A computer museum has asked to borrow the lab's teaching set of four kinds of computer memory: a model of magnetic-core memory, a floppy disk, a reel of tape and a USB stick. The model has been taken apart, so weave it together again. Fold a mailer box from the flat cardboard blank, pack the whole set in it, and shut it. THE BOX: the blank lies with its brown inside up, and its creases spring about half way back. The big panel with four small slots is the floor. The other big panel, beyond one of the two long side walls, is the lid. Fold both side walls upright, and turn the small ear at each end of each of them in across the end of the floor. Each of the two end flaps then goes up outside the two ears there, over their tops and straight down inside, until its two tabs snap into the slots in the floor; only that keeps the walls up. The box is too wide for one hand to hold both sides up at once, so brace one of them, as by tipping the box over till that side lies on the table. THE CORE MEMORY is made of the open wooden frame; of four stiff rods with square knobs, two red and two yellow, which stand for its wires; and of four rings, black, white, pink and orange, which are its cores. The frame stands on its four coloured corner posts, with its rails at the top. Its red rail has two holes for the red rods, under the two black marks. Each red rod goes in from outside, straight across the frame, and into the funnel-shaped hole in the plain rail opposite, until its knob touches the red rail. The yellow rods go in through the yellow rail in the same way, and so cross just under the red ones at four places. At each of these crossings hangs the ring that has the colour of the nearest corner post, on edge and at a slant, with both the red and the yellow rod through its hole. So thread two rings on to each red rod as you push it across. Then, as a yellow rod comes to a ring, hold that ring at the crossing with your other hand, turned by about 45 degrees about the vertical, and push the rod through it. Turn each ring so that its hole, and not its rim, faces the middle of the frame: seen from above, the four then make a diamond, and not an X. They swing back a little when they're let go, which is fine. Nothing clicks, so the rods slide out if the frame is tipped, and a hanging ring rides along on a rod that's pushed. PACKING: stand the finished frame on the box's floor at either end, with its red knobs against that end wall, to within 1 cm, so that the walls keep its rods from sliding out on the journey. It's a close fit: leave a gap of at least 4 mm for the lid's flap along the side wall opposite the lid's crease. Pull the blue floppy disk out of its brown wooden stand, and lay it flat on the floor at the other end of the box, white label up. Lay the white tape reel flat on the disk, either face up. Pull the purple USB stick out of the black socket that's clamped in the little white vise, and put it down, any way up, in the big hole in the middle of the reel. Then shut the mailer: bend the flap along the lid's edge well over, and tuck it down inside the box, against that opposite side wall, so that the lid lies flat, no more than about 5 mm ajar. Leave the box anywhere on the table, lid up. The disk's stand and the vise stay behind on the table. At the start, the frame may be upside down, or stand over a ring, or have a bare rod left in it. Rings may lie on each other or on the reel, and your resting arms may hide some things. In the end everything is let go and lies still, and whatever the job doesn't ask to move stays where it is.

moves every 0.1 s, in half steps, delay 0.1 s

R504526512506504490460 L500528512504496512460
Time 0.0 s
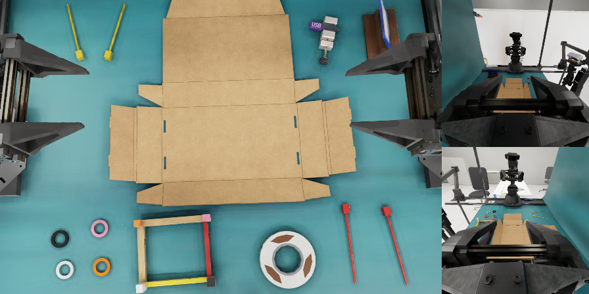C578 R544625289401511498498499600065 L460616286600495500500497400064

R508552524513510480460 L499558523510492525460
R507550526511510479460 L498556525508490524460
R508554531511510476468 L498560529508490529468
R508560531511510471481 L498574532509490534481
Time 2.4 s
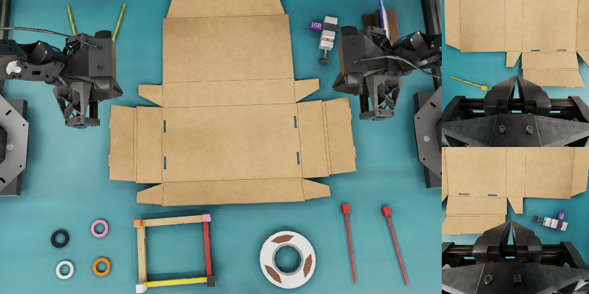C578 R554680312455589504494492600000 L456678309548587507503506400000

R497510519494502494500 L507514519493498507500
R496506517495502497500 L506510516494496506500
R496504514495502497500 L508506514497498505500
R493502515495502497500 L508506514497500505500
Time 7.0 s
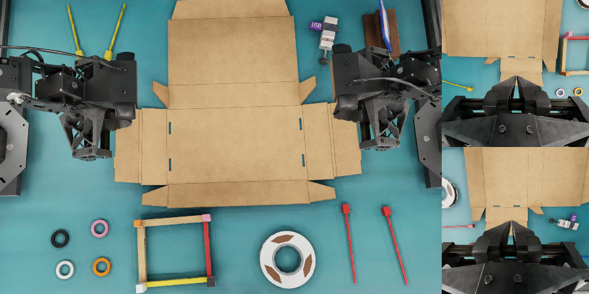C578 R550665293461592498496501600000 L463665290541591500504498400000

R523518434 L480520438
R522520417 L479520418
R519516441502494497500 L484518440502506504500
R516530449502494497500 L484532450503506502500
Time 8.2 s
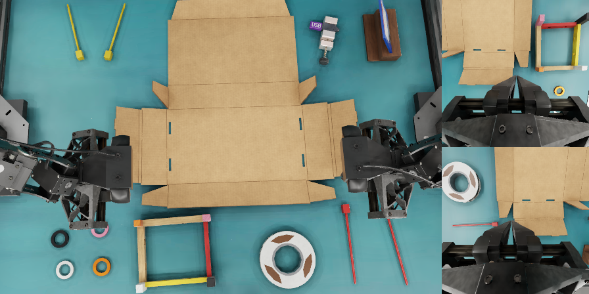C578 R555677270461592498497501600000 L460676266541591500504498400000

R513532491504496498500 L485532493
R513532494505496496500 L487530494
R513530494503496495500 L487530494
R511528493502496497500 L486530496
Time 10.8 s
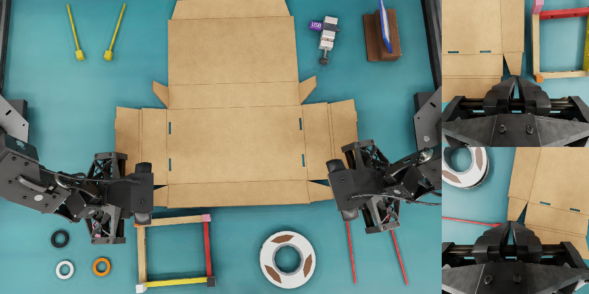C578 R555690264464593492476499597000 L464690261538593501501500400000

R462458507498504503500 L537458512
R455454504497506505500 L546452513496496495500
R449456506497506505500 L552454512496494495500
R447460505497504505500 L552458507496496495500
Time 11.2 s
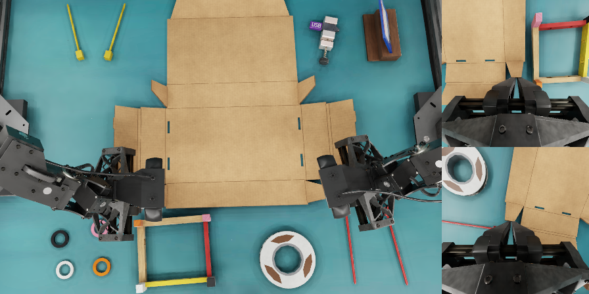C578 R551686265465594493477499597000 L469686262537593501501500400000

R460470503497504505500 L537470505498498496500
R474480500497502505500 L524480503
R501476503 L500472504
R519464507 L479460508
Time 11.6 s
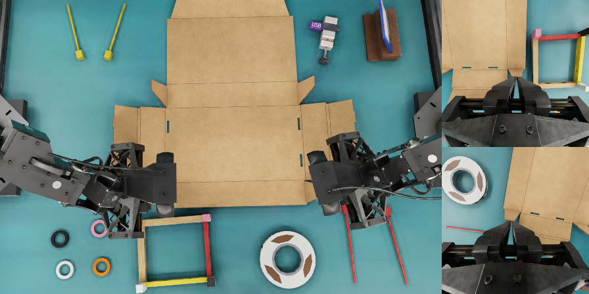C578 R547682265465593492477499597000 L472683263537593501502500400000

R514446509504504500500 L480444520500504500500
R501442510509504496500 L485440531503510507500
R467464493520506491500 L502462546505516518500
R440488479529506488500 L522478552505520522500
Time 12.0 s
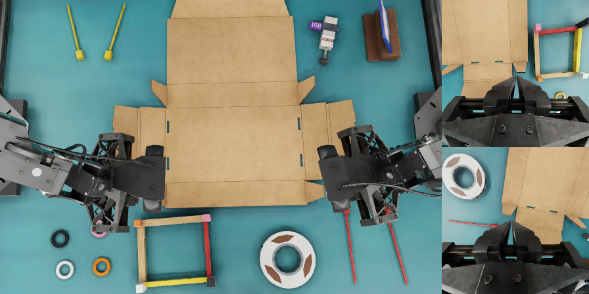C578 R549677267467595498480496598000 L468676266533594501496502400000

R428506468538506493500 L531494553501526524500
R426510467540508500500 L533500552498528525500
R425510469540510509500 L534500550492528523500
R424510471539510513500 L533500549487528520500
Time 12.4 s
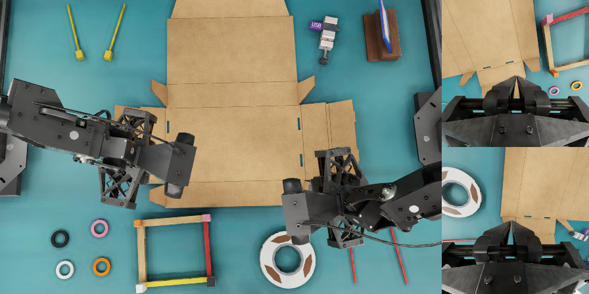C578 R540679264473594521485475596000 L471677275516599498476502403000

R426508472539510517500 L533498549482530517500
R427506473538510519500 L534496548477530514500
R451496481524506515500 L533496545473530509500
R471490489511502509500 L533496545471528505500
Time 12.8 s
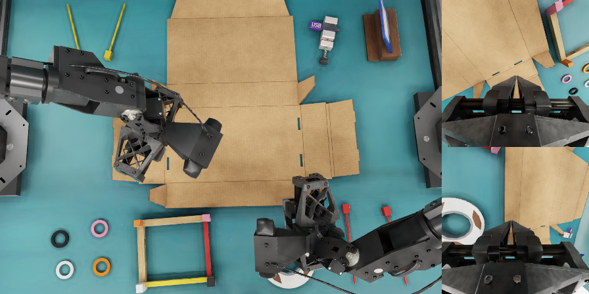C578 R529683260469584544493452588000 L474679283501599486456488411000

R484482495500500507500 L533494545469526500500
R486482496498500506500 L531494544467528496500
R489482495498502506500 L531492541468526491500
R489482495498502506500 L529492540466526490500
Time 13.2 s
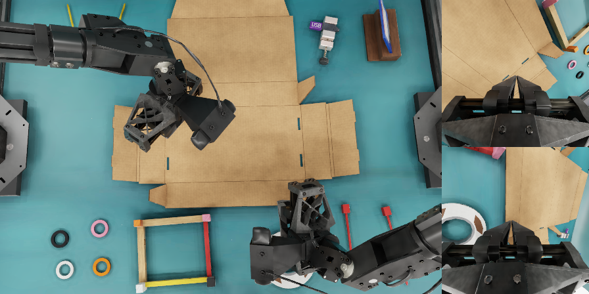C578 R528684259467582546494449586000 L478681291494595469440471425000

R490486496 L529492540466524486500
R495490497 L530492538467524481500
R497490498 L530490538467522477500
R497492498 L530488535467522474500
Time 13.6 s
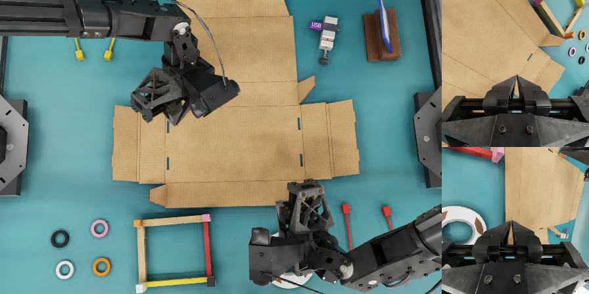C578 R527683259467582546495449586000 L481683297492587452426462444000

R497494498 L529486537468520472500
R498496499 L527486536469520471500
L527486536470520469500
L527486536471518467500
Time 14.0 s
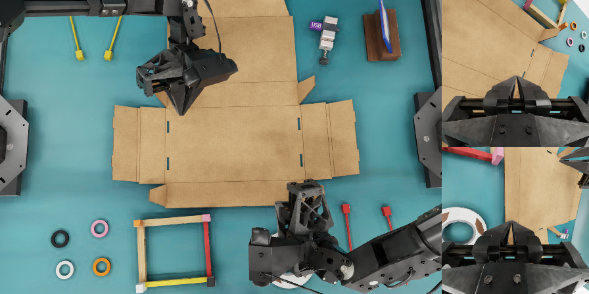C578 R526682259466582546496450586000 L484684302495577437414464463000

L527484536470516465500
L525484535473514464500
L520482525482508472500
L518480523484506473500
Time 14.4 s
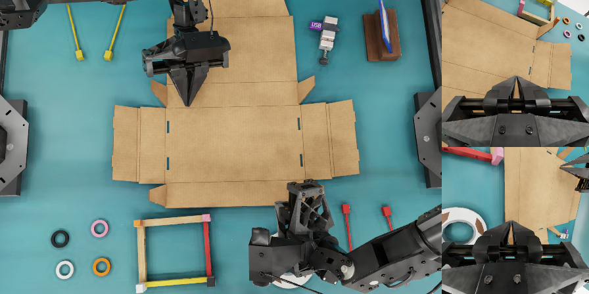C578 R526682259466582546496450586000 L486685307499566425406475478000

L519480522485508471500
L520482525485508471500
L515480521491504480500
L513480520491502480500
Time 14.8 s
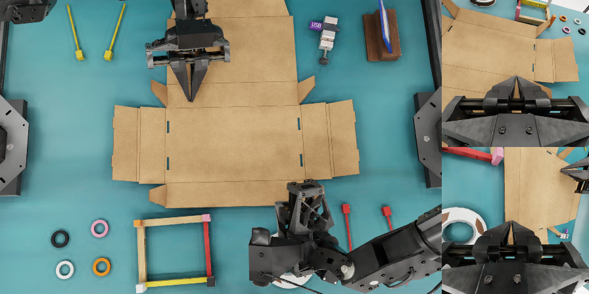C578 R526682259466582546496450586000 L487686309502560420402485485000

L518478521489504476500
L517480522487506473500
L516478524488504474500
L512478519494502484500
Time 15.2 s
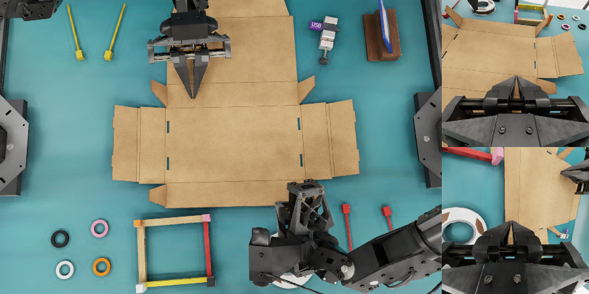C578 R526682259466582546496450586000 L489686311505554416401494490000

L511476512498500489500
L511478509498498492500
L511476509498498492500
L509476508498498492500
